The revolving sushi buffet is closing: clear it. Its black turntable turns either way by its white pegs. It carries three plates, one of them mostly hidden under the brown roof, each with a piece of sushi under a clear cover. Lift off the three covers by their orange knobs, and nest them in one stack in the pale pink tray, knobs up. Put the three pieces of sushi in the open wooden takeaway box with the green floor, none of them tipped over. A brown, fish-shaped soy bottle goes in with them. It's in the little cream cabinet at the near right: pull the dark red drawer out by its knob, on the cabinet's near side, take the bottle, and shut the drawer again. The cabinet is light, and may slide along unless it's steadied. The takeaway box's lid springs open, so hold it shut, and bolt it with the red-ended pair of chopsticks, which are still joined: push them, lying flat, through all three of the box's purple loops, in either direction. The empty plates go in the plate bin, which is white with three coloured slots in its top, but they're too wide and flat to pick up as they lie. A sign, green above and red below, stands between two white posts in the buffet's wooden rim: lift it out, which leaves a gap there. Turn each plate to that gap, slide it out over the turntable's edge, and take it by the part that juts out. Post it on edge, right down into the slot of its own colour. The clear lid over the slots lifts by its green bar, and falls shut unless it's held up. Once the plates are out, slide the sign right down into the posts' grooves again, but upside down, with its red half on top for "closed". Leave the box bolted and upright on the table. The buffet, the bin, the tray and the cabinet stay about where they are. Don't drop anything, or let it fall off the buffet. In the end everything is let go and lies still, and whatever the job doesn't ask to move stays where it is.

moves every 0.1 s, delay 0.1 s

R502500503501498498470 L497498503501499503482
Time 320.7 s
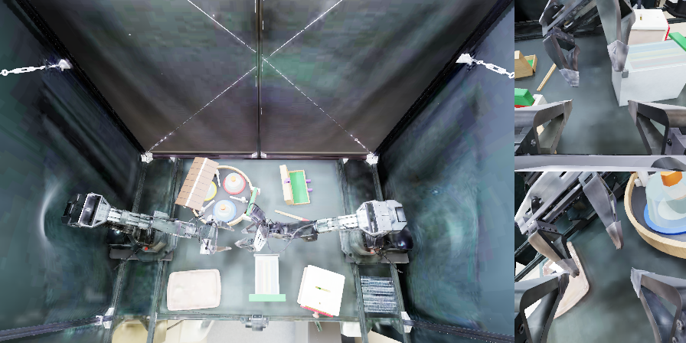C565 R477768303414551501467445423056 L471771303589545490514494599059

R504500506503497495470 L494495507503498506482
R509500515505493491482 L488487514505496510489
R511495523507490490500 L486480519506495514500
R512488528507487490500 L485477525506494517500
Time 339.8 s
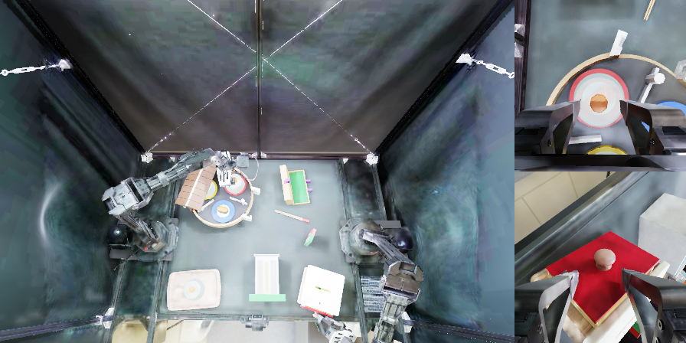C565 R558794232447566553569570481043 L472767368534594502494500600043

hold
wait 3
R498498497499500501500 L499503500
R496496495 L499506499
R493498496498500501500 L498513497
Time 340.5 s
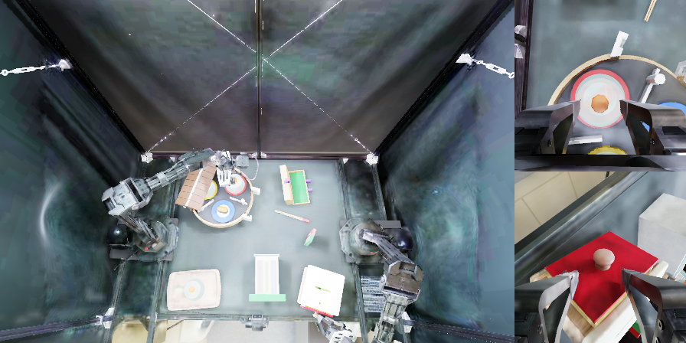C565 R558793232447566553568571481043 L472767369535594503494499600043

R490501497 L496519496
R488507501 L496519495
R487511505 L496517496
R489512507 L496513496
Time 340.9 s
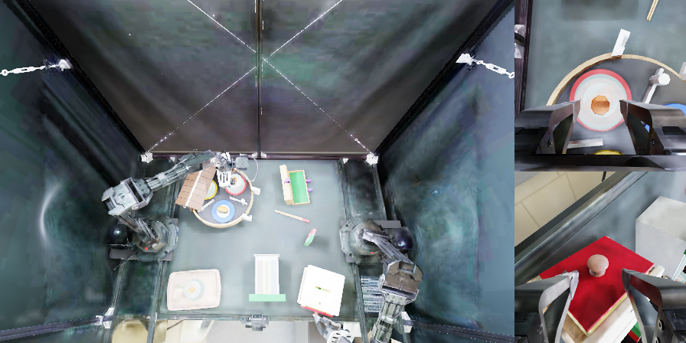C565 R554794232446567552568571480043 L472771369536593503494499600043

R491512508 L497510496
R495510506 L497508497499500502466
R498508504 L497508496499500502466
R500507502501500499472 L497508496498500502478
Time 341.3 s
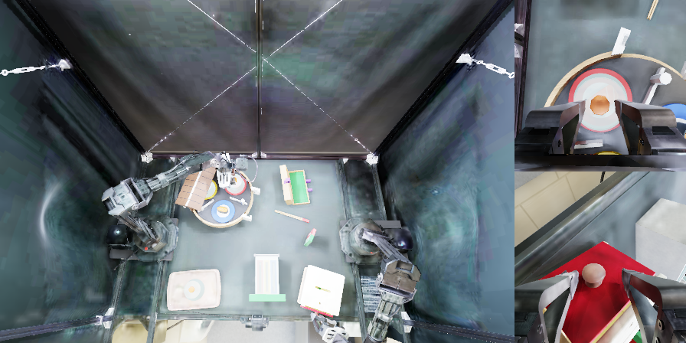C565 R552796233446567551568571479037 L472771369536593504494499600021

R500506502501500500472 L497507496498500502489
R500505502501500500483 L497507496498500502489
R500505502501500500494 L498507497499500502489
R500505502501500499494 L498507497
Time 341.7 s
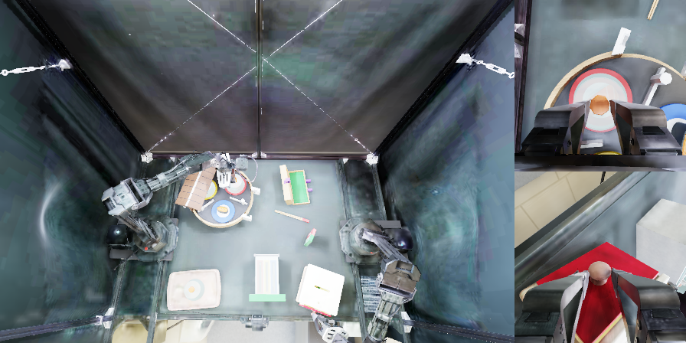C565 R552796233446567551568571479021 L472771369536593504494499600021

R500504501501500499494 L497508496
R500504502501500500504 L497503497
R500504501 L497499497
R500504501 L497487497
R500504501 L499478498
R500504501 L502472501
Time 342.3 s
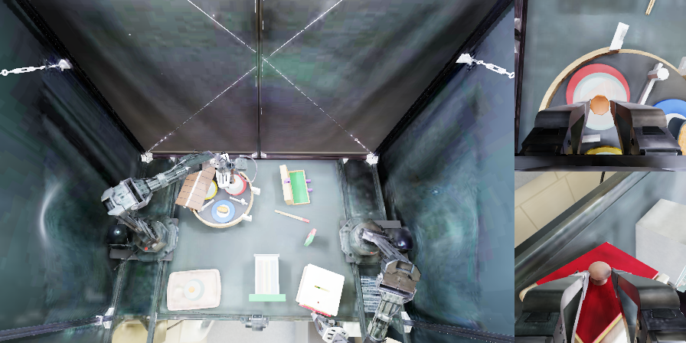C565 R552796233446567551567571479021 L470769367532595501494501600020

R500504499 L504470502
R499503497 L504473502
R499504496 L503476502
R499503495 L503479501
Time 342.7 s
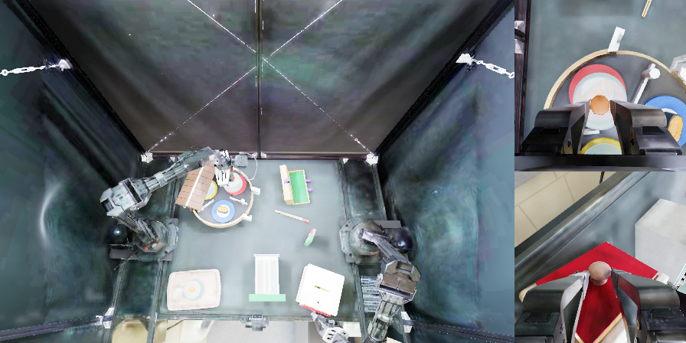C565 R552796233445566552567572480021 L470764367532595501494501600020

R498503494 L503484502
R498503492 L504488502
R498503490 L504489502
R498503491 L504490501
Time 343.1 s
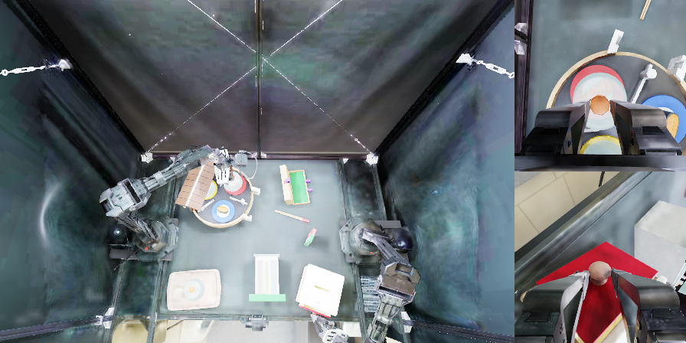C565 R551796232445565552567572480021 L470762368532595501494501600020

R498503492 L503490502
R498502492 L503490502
R499502493 L503492501
R500502495 L502495500
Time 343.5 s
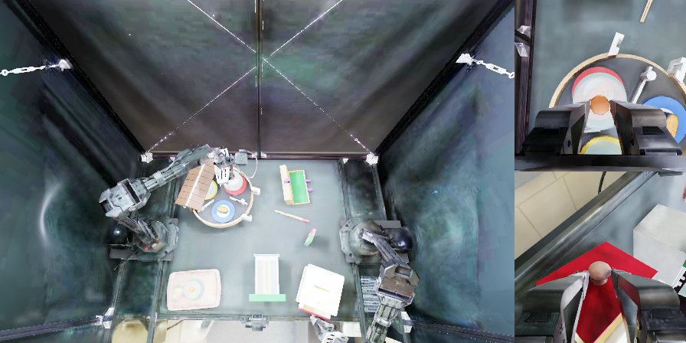C565 R551796230445565552567572480021 L471760368533594502494500600020

R500503497 L501498499
R500502496
R500503497
R500502497
R500502496
R500502497
R499502492 L498500495
R497501488 L496500490500501500490
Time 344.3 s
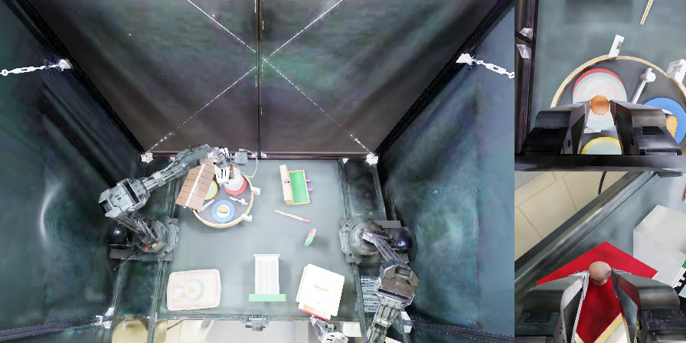C565 R551796230445565552567572480021 L471759368534594503494499600020

R494500480 L491502480
R492499474 L485506471499502501490
R490499468 L483507463499503501490
R489498465 L481508461499503501490
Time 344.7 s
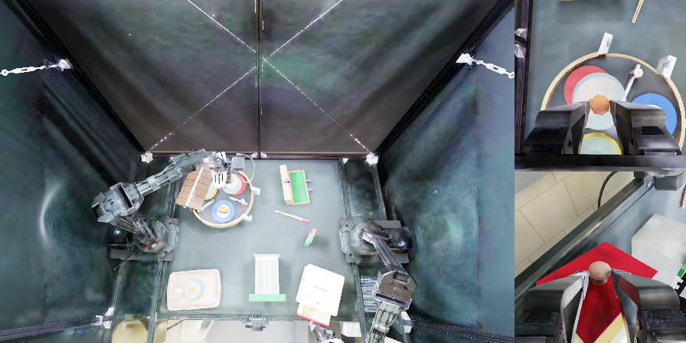C565 R548796221445565553567572481021 L467758358535593503496499600020

R489499467 L481509460499503502490
R490498470 L480510461499503502490
R494498477 L480510461499503502490
R496498484 L480511461498503502490
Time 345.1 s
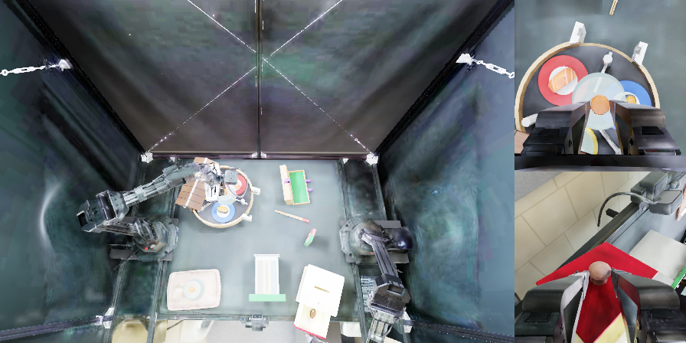C565 R545797214446565553567571481021 L462758346536593502499499600019

R498497490 L480511461498503502490
R499497492 L480511462499502503490
R500496494498500500522 L480512462499503503490
R499496495498500499522 L480512462499503503490
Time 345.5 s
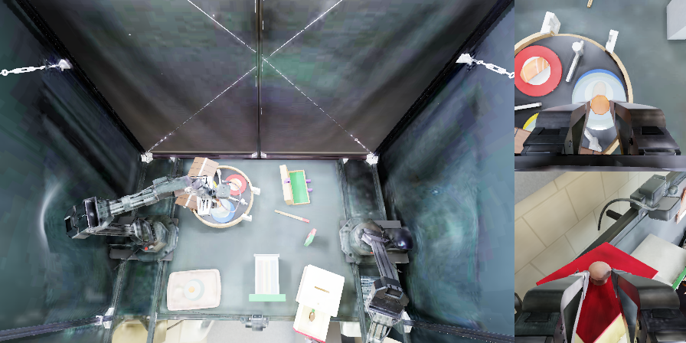C565 R545797212446565553567571481028 L456758332537593500502499600019

R500496495498500500514 L480512462499503503490
R501493493 L480513462499503503490
R505489491 L480513462500503504490
R510485488 L480513463500503504490
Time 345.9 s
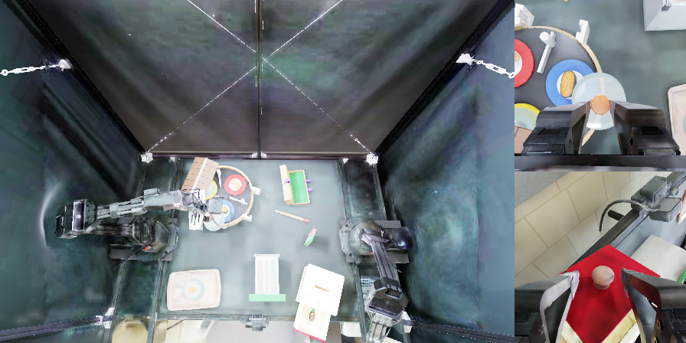C565 R544796211447566553567571479042 L450758319537593498505500600019

R517478486499497498500 L480514463500504504490
R525473483499494495500 L480514463500504504490
R529468487498490492500 L482516463501504505490
R529461491496487490500 L483517463501504505490
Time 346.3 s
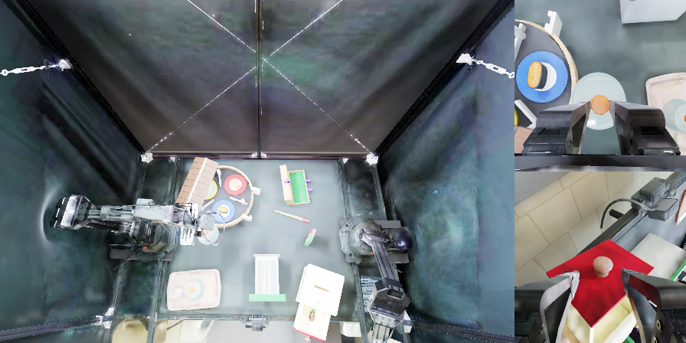C565 R551790208448569550574566485042 L444759303538593496509501600019

R523460503494486488493 L485518464502504504490
R519465513495485486493 L487520464502503504490
R510474525495484485495 L488520464502504504490
R504481532495484485500 L488521464503504504490
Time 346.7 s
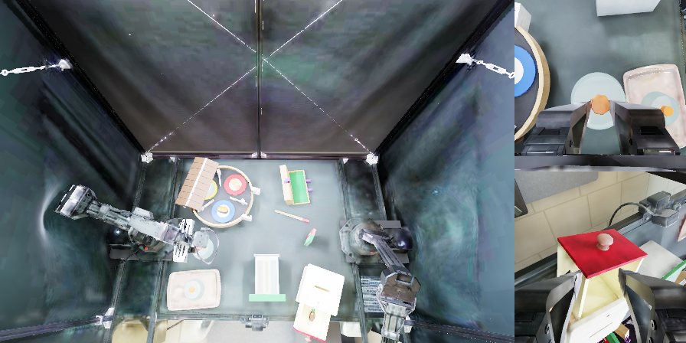C565 R557781211452579539585553497035 L440761291537593493511502599019

R496491536495486486500 L489522465504504504490
R492498536496487486500 L490522465504504504490
R493501529496489489500 L490521465504504503490
R495502522497492492500 L490521466504503503490
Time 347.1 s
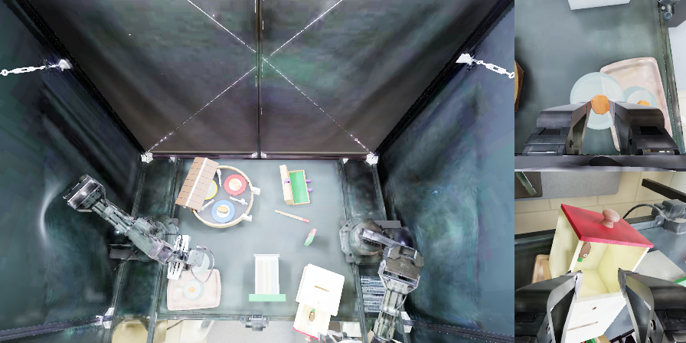C565 R554781223460587529592539509035 L437765277536593492515503599018

R500500512498495495500 L490519464504504502490
R502498506498498497500 L491517467504504501490
R503497502 L495513477503503501490
R502497501 L496513483503502501490
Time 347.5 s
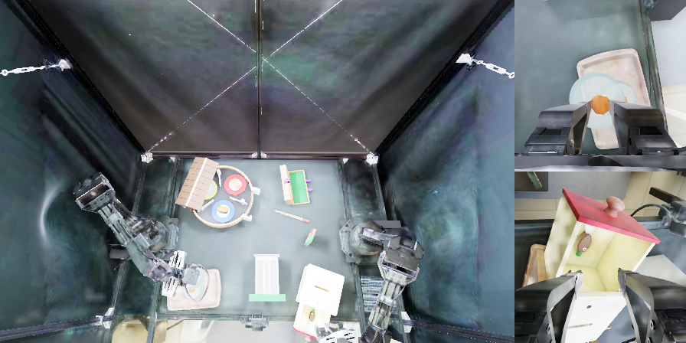C565 R554781225463589526593535512035 L432769264534594491518502598017

R502497501 L498514486503501501490
R502497501 L497514486503502500490
R501498501 L497513488504502500500
L498511493504501501506
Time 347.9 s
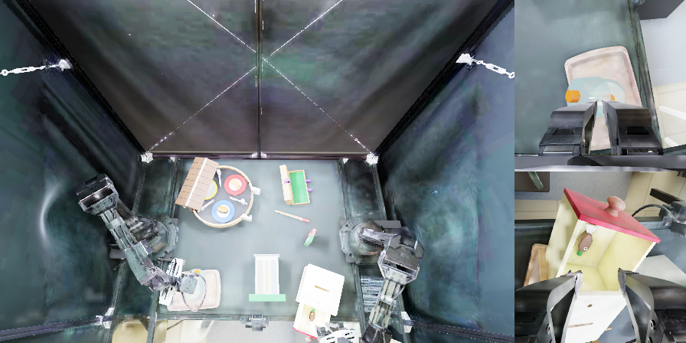C565 R554781226464590526593535512035 L431771260535593491519502598003

L499511496503501501506
L500500500500500500500
L500500500
hold
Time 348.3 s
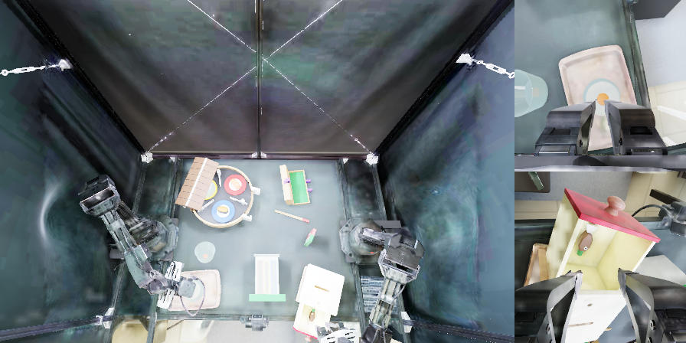C565 R554781226464590525593535512035 L431770258535593489520504598007

L501505501
L500507502
L501507502
L500506502
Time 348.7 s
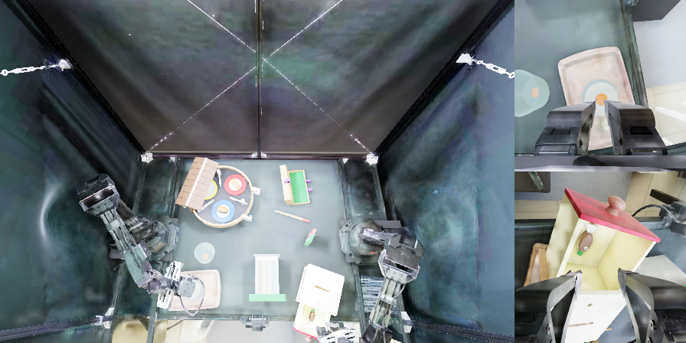C565 R554781226464590525593534512035 L431771258535593490519503598007

L500504502
L500502502
L500501502
hold
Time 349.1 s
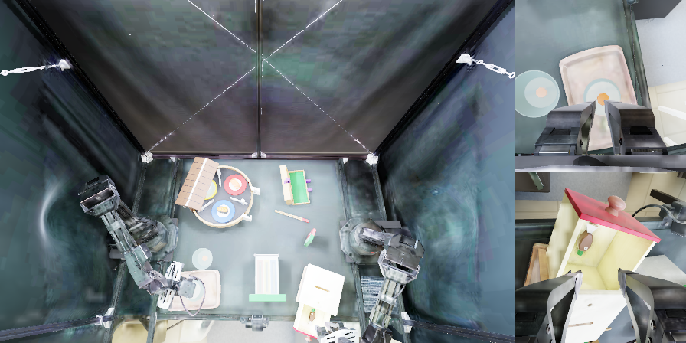C565 R554781226464590525593534512035 L431771258534593491519502598007

hold
hold
hold
hold
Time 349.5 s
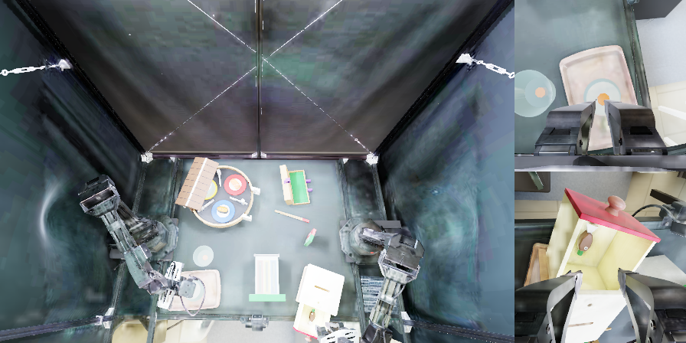C565 R554781226464590525593534512035 L431771258534593491519502598007

hold
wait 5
R496497504
R493494507
R487489514499500500500
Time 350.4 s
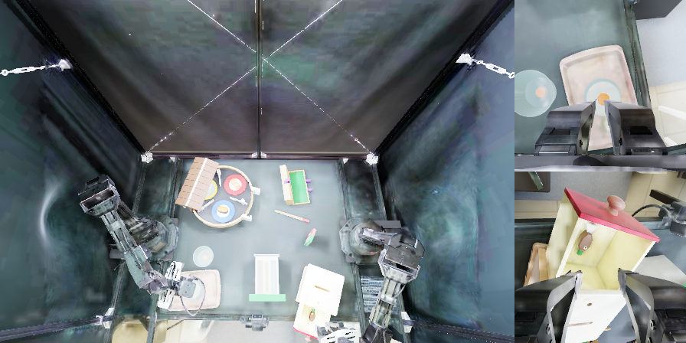C565 R554780226464590525593534512035 L431771258534593491519502598007

R482484520498500501500
R478482524497500501500
R476482526497500501500
R473487527
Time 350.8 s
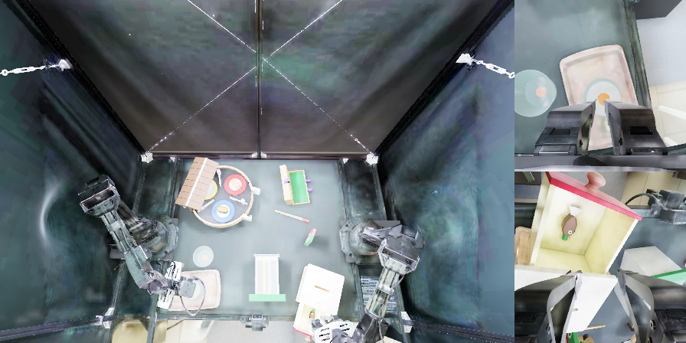C565 R546773235463590522593536512035 L431771258534593491519502598007

R472491528498500501500
R470496528497500501500
R469498528497500501500
R469500527497500500500
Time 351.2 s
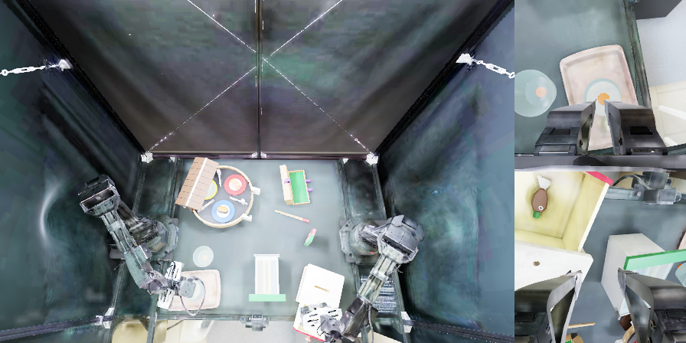C565 R536771243461590519592537511035 L431771258534593491519502598007

R469501527498500500500
R469501527497500500500
R470500528497500501500
R470500528
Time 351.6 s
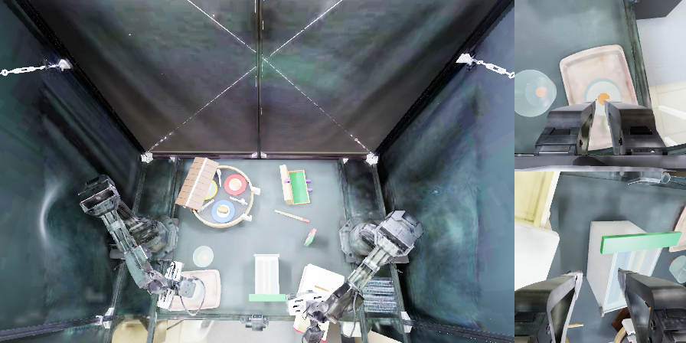C565 R526770253461591516592538511035 L431771258534593491519502598007

R470501527497500500500
R469501526497499500500
R468500526497500501500
R467500525497500501500
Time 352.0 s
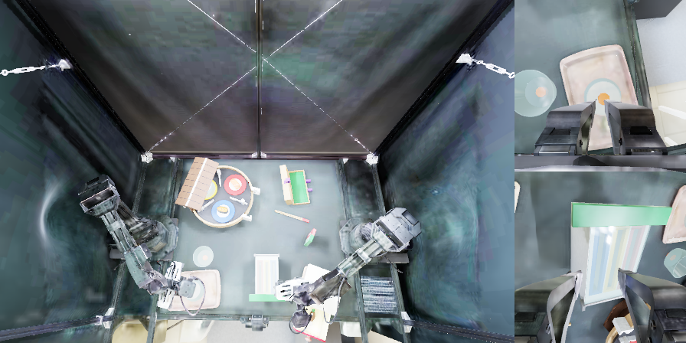C565 R516770263460591513592539511035 L431771258534593491519502598007

R465500524496500501500
R463503522496500500500
R462505521496501500500
R460507517497501500500
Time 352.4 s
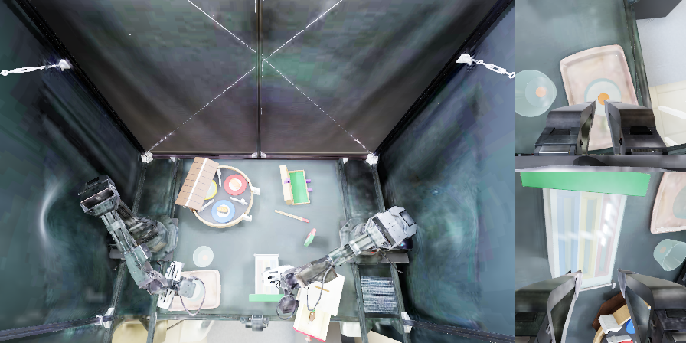C565 R503769273459591509591540510035 L431771258534593491519502598007

R459508515497500500500
R459509514497500500500
R459509514496500500500
R458508514496500500500
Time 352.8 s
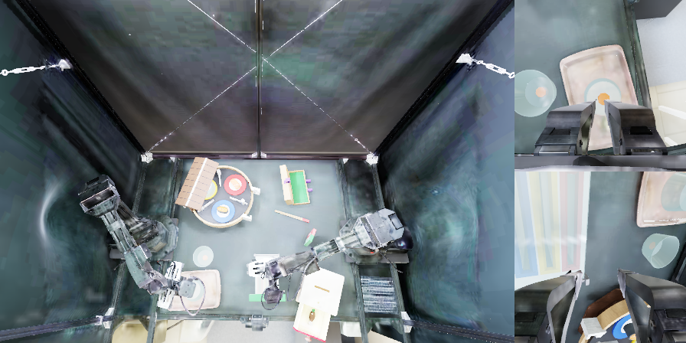C565 R491770278458591506591541510035 L431771258534593491519502598007

R457508514496500500500
R458508514497500500500
R459508515496501500500
R459508515496501500500
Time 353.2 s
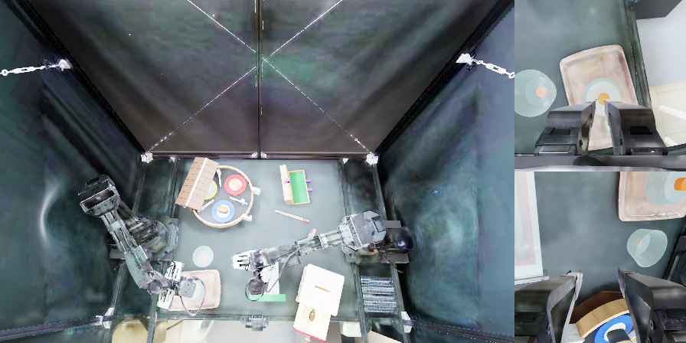C565 R478772283458591503590542510035 L431771258534593491519502598007

R459507515496500501500
R459507515497500501500
R459506515496500501500
R463513512497500500500
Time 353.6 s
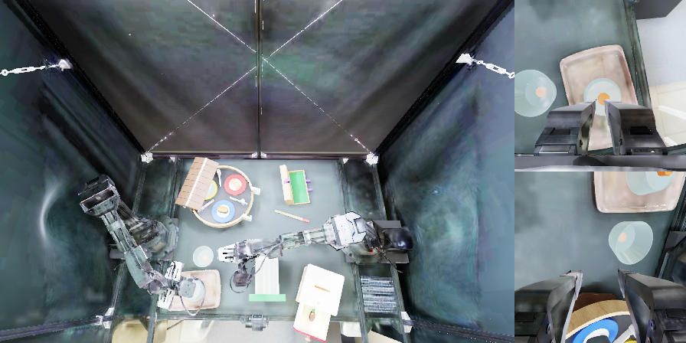C565 R463774289457590499590543509035 L431771258534593491519502598007

R467517510497501500500
R475522505
R482523500
R486521498
